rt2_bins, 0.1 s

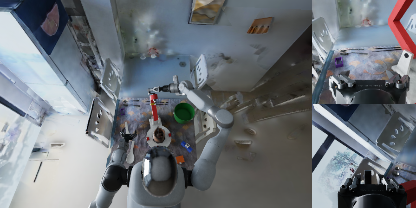R 635 77 387, 15 90 -41, 53 -43 -73, 40. L 410 226 137, 90 -12 -43, -13 -99 1, 94. Camera -87 26 1425, 50 -1 -87, 3 -100 2

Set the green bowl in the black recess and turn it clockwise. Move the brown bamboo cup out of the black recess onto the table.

0 126 120 130 128 129 127 149 128 124 129 126 133 127 52
